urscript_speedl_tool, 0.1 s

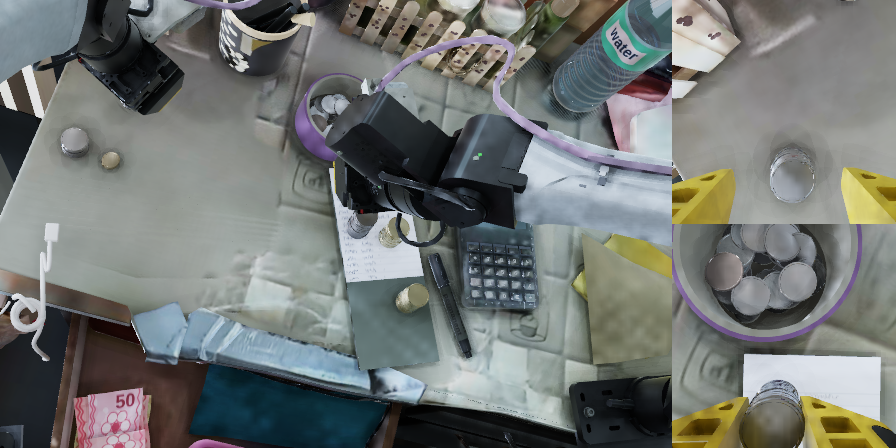R 220 668 302, -8 89 44, 98 -1 19, 25. L -37 664 392, 22 93 28, 77 1 -64, 55. Camera 722, 26 91 32, 96 -27 0

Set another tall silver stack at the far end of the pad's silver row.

speedl(in_tool([-0.017, 0.001, 0.025, 0.00, 0.00, 0.00]), a=5) # right
rq_move(255) # right
speedl(in_tool([-0.030, -0.003, 0.067, 0.00, 0.00, 0.00]), a=5) # left
rq_move(104) # left
